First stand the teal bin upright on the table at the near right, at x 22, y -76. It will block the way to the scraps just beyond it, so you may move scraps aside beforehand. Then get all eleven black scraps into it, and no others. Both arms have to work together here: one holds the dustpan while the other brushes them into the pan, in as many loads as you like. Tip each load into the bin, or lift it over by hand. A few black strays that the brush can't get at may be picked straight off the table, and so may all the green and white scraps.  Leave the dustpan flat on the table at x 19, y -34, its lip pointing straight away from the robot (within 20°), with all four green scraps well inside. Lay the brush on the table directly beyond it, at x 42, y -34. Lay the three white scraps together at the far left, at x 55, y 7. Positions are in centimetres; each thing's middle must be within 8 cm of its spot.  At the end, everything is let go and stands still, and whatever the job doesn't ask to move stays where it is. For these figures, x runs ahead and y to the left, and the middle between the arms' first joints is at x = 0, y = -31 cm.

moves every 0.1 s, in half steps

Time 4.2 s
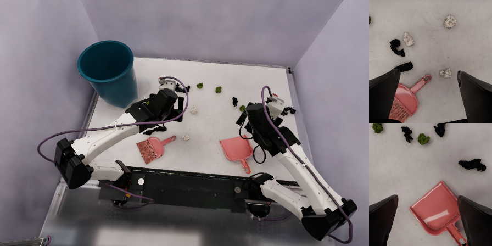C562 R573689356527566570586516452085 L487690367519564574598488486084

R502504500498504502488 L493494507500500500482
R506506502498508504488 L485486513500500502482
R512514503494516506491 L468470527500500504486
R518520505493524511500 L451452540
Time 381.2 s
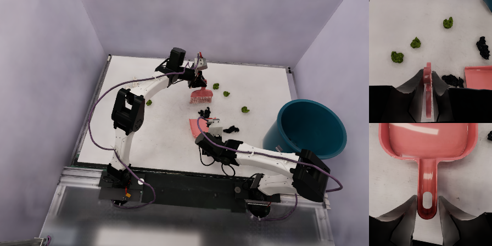C562 R526726341493579560600505505028 L531692407595530512514497401008

R529528488495504490490 L514498499
R529528488495504490490 L514498497
R529528488495504490490 L514500497
R529526488495504490490 L514500497
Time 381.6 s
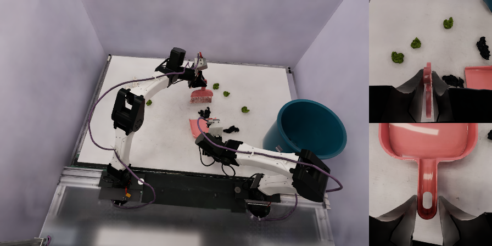C562 R526727341493579560600505505028 L531692407595530512514497401008

R527524488495504490490 L514500497
R521516492495504492490 L514500497
R521516492495504492490 L514498497
R521516492495504492490 L512500497
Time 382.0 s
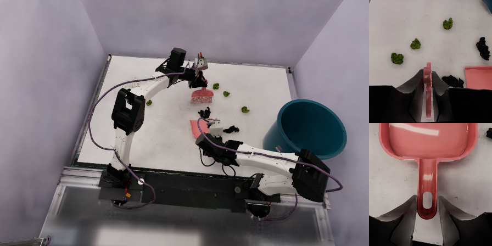C562 R527728340494580560600504504028 L532692406595529512513498401008

R519516490495504492490 L510500499
R519516490495504492490 L508500501
R519516490495504492490 L508500501
R517514491497504492490 L508500499
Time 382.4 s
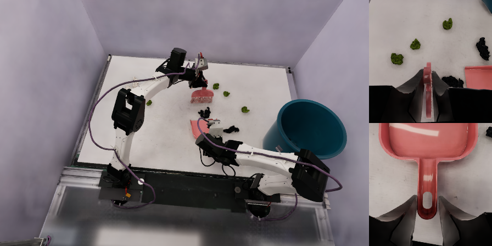C562 R527728340495580560600504504028 L532692406595529512513498401008

R517512491497502492490 L508500499
R517512493497502492490 L508500499
R517512493498502494490 L508500501
R517512493498502494490 L508500499
R517512493498502494490 L506502500
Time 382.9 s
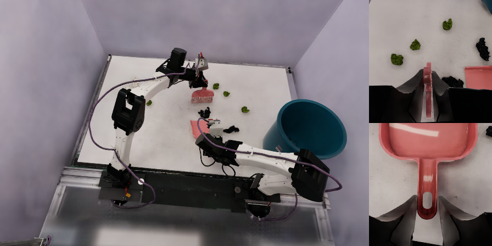C562 R528729340495580559600504504028 L532692406595529512513498401008

R517512493498502494490 L506502502
R517510493498502494490 L504502502
R517510493498502494490 L504500502
R515510493498502494490 L504500502
R515510493498502494490 L504500502
R515508493498502494490 L504500502
R515508493498502494490 L504500502
R515510493498502494490
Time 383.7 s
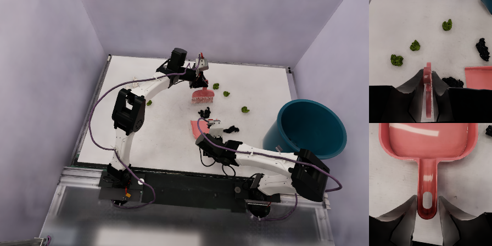C562 R528729340495580559600503504028 L533692406595529512513498401008

R515510493498502494490
R515510493498502494490
R515508493498502494490 L498502504
R515508493498502494490
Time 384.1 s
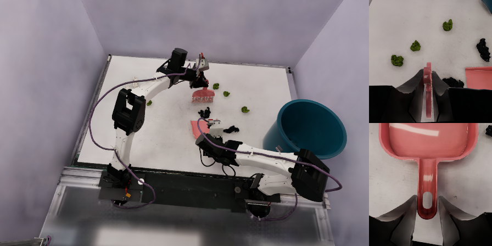C562 R528729340495580559600503503028 L533692406595529512513499401008

R515508493498502494490
R515508493498502494490
R515510493497502492490 L500504496
R514510495499502492490 L499508490498500502500
R512510495499502492490 L500512470
R508510497499500492490 L500510450
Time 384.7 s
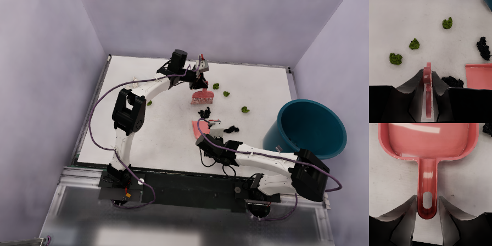C562 R529730340497581559600502503028 L533694405595529512513499401008

R508510499499500492490 L502502428
R506510500499500492490 L503504413
R506508498500500494490 L505504413
R504506498 L504502419
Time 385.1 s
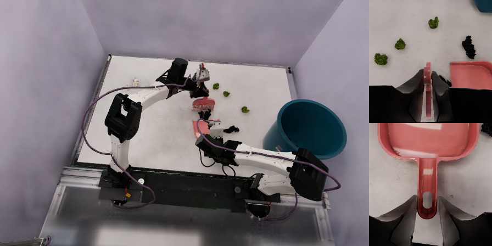C562 R530730340499581559600500502028 L533694392595529511512499401008

R504504498 L503502434
R504504498 L501502442
R504504498 L500500452
R504504500 L499498458
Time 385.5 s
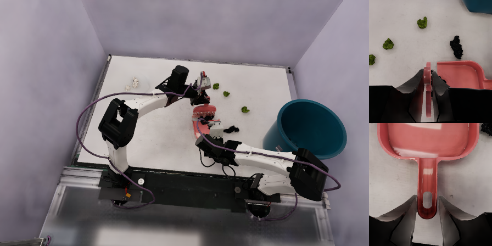C562 R530730340499581559600500502028 L534694382595530511512499401008

R504504500 L499492464500498498500
R502504500 L498484470
R502504500 L498476476504498496500
R502502500 L498470480506498496500
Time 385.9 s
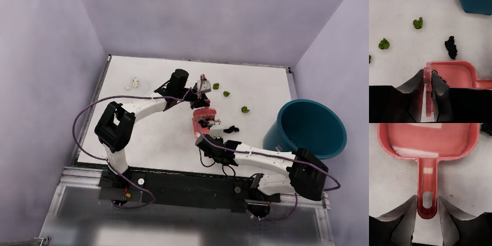C562 R530731340499581559600500502028 L534693378595529513513500401008

R502502500 L500472474
L502478470
L502482474
L501484482496500500500
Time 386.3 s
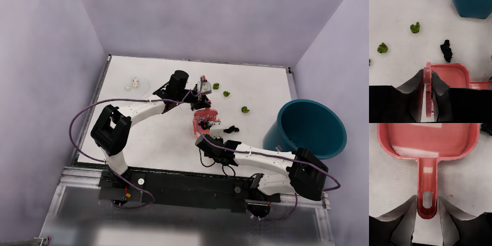C562 R530731340499581558600500502028 L534689374595527512512501401008

R502500500 L498478500488500503500
R502496498504500498490 L497474512482504505500
R502480496510500499490 L499454534484504505500
R502464494518500503490 L500444550486506505500
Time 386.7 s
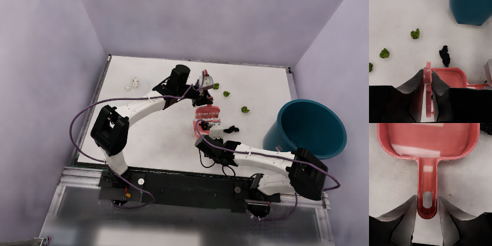C562 R531731339501581559600497503028 L536680376596526511511500401008

R500450494533500507490 L489470569487504507500
R500436498545500510490 L478496580487500511500
R500446504541502511490 L477520558489502511500
R499456512543506511490 L466526555491498511500
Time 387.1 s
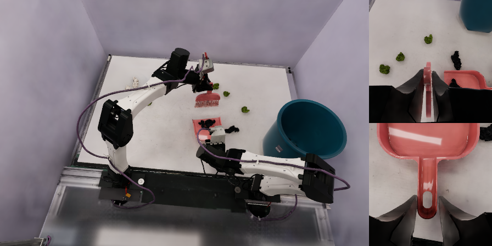C562 R531725336497572570600498506028 L535674388595527513514499401008

R497466518547508510490 L458522556494496506500
R493472517543506511490 L460514553496496504500
R489468519545506514490 L449512564498492502500
R486462525546508518490 L439514565498488502500
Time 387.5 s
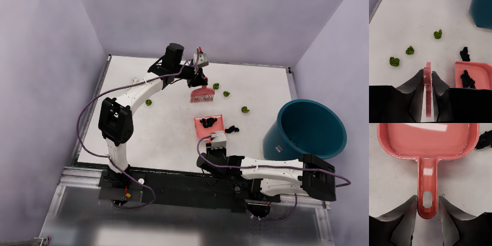C562 R532725337498560580600495506028 L529674396594528518519499402008

R486460523544506519490 L442516557496490502500
R486462521542506519490 L441516559496488502500
R486460521539506517490 L442516557496488502500
R492452523533502513490 L458514546498490502500
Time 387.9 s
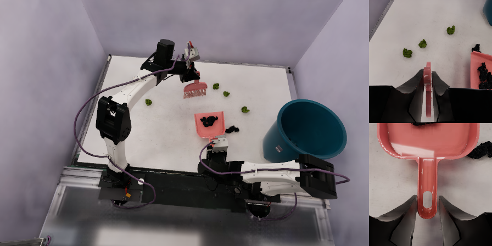C562 R532722339496546588600499505028 L520673404592528526527499404008

R498444522525498512490 L469514535498494502500
R510422523519492511490 L484514521
R520404524517486509490 L491514517
R528394526514482505490 L491514515
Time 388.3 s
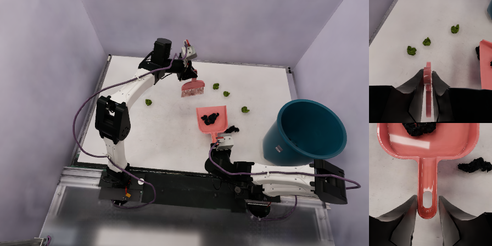C562 R534712342491538592600505507028 L518673405592528528529499404008

R528402524510474499490 L491514515
R519430515506474494490 L491514515
R517436511503470490490 L491514515
R513430509503468490490 L491514515
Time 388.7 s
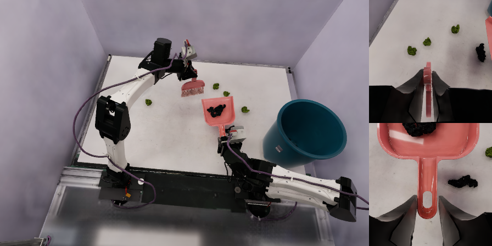C562 R540701345485535592599506514028 L518673406592528528529500404008

R505430508503470492490 L493514513
R505410512506468498490 L495512508
R503394510508464501490 L498508500
R499402508508466503490
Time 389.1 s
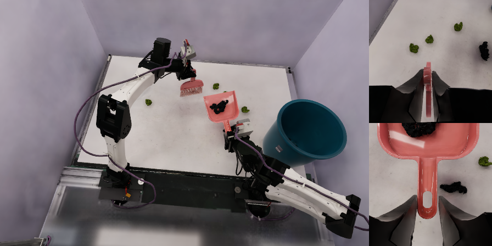C562 R545693347480537591598503521028 L517675408591529529530499405008

R501396508510466501490 L502500496
R496394504512460501490 L502498496
R494404502512462501490 L502498496
R498398504514464505490 L502498496
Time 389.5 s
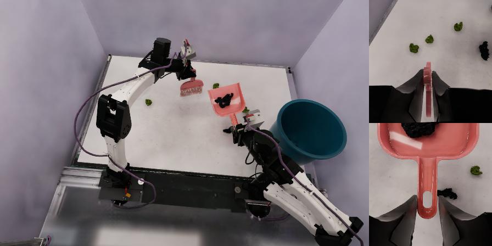C562 R550684349475538589596502526028 L517675408591529529530499405008

R490398499516460505490 L502498496
R484406495516462505490 L502498496
R480414498518468505490 L502498496
R471442492514472503490 L502500496
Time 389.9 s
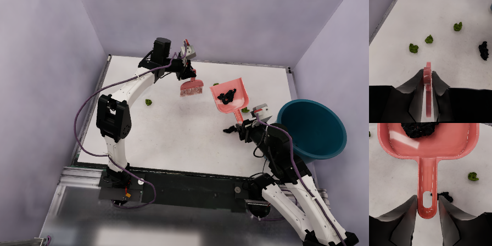C562 R551678349467538587594503534028 L517675408591529528530499405008

R471462492510476501490
R479478494506482500490
R484482497504486498490
R486486499504488498490
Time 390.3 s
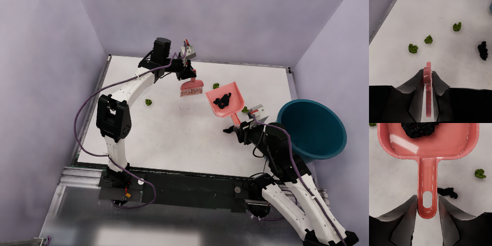C562 R550682347464543583592503539028 L517675407592529528529499404008

R488486501504490498490
R488476501508490501490
R486474503510490501490
R486474503510490503490
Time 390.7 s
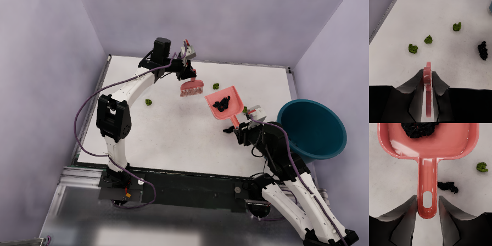C562 R550685346465548580592502539028 L517675407592529528529499404008

R486478505510490501490
R486482505508490501490
R486486505508490501490
R484482505508490501490
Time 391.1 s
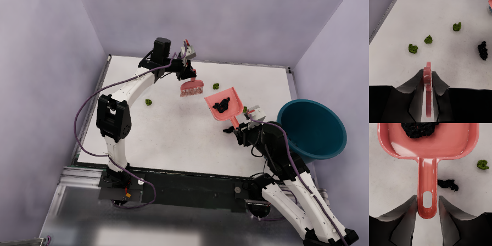C562 R551687346465550579592502539028 L517675407592529528529499404008

R484480505510490501490
R485478507510490503490
R487474509512492503490
R487472509512492503490
R485472507512490503490
R487472509512490505490
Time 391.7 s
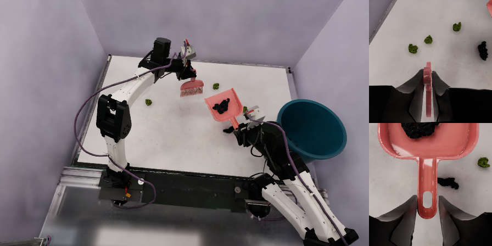C562 R551688345466552579592502539028 L517675407592529528529499404008

R487470509514490505490
R485470509514490505490
R485470509514490505490
R485470509514490505490
R485470509514490505490
R485470509514490505490
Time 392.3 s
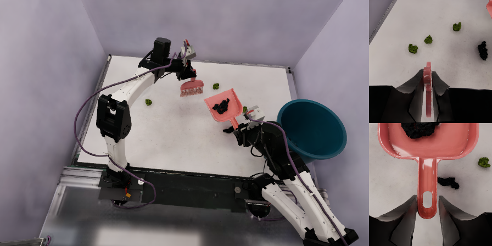C562 R550688345465552578592502539028 L517675407592529528529499404008

R485470509514490505490
R485470509514492505490
R489472509512494505490
R493476507510498503490
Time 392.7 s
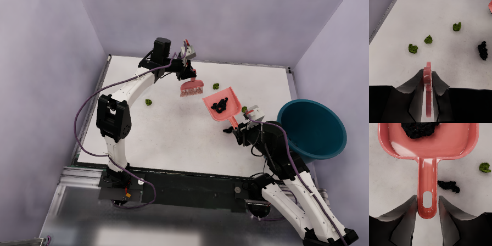C562 R549686346462549578591502542028 L517675407592529528529499404008

R494480504508498503490
R496482504508500503490
R498482506508500503490
R496482506506500504490
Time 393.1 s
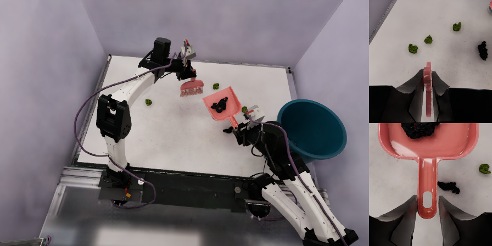C562 R549686346462549579590502543028 L517675407592529528529499404008

R496486506506500502490
R496486504506500502490
R496486504
R502478504
R508468501504504502490 L500502500498498500500
R522444494502510502490
R533418487500514502490
R529420490502514502490
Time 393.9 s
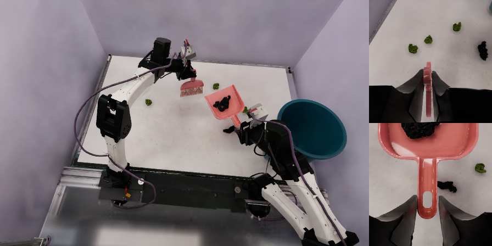C562 R551680345464548580592501540028 L517675407592529528529499404008

R535420487500516500490
R539434481494516498490
R544434478492518497490
R550420478494520498490
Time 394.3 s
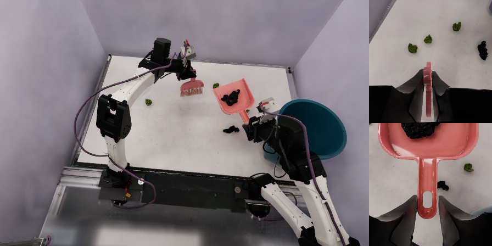C562 R557669344470548582594501534028 L517675407592529527529498404008

R550420474494520498490
R548430474492520499490
R554438472490524497490
R560446469488528497490
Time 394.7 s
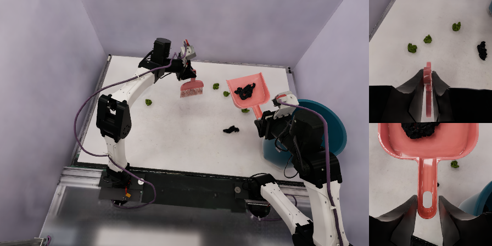C562 R564658342479549585597501524028 L517675407592529527529498404008

R548464474488522497490
R556474475488528499490
R562486473486534499490
R574486470486542499490
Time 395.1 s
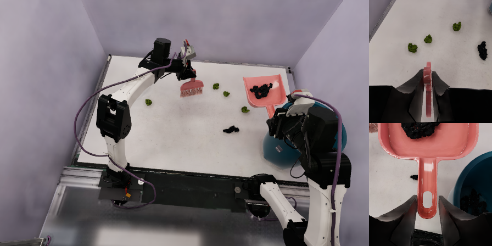C562 R576654340496555584600501504028 L517675407591530528530498405008

R578480470486548499490
R573484464484548501490 L513498489
R571486460482550503490 L524498478502498500500
R561492461483546507490 L545498460502492498500
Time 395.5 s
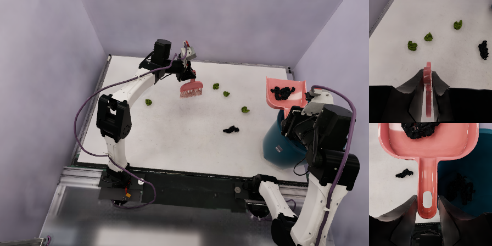C562 R589652337515560578598501480028 L517679407590532529532496405008

R547494462485544513490 L564488445504488498500
R528496468489532513490 L562466447508488495500
R512496475495528518490 L564444451513486493500
R505496482500526522490 L559440459515480491500
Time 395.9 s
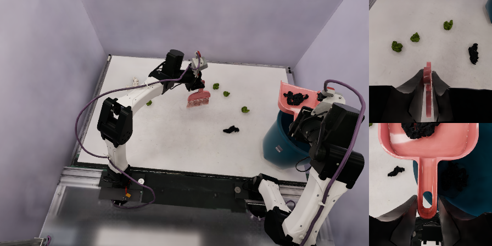C562 R595652333525566571593504464028 L527682397589534531535495406008

R503496484502528526490 L562450453511476491500
R497492490504520522490 L547458466509480493500
R492492495506518524490 L551460464509480493500
R488492497508518527490 L552458468509478491500
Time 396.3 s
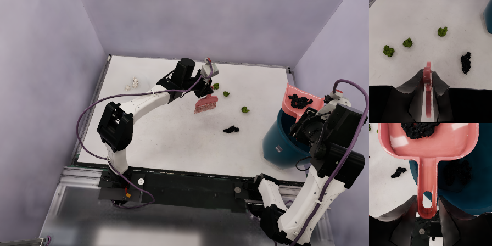C562 R596653332526568569589511455028 L536682390587534536540496408008

R488492497511522531490 L559460459509476491500
R490492497508520525490 L545456466509480491500
R486492499510518525490 L551454464509480491500
R486494499508518527490 L552454470509478491500
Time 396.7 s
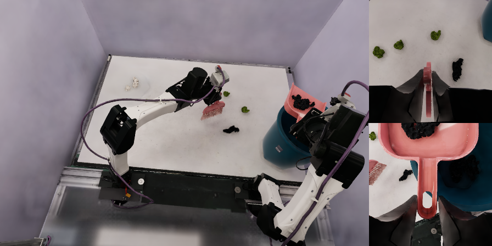C562 R596653332525568568582522447028 L545683383583536543548497412008

R486494499510522529490 L563456465509474491500
R488496497508518525490 L554454474509478489500
R486496497508518527490 L562458467509480491500
R488498497508520529490 L560468471507476493500
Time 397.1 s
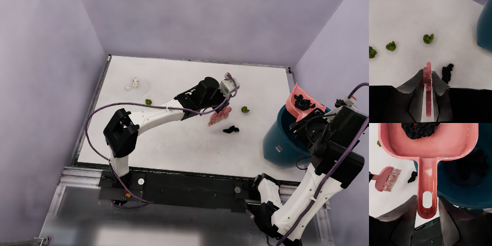C562 R596652332524568569574532442028 L553682375579535550554498416008

R488500497509524531490 L567478464506474496500
R486500497508518527490 L554488472504478498500
R484500497508518527490 L557492465502478498500
R488502499508520529490 L556490467502476498500
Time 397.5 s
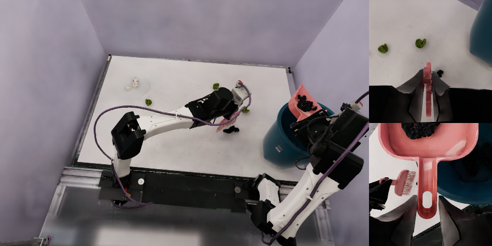C562 R596651333524568570565542437028 L562682367576534556560499420008

R488504499509522533490 L565486463504474498500
R488504499506518528490 L552486468502478498500
R488500501509518531490 L553494462502478500500
R486498503511520533490 L549500466502474500500
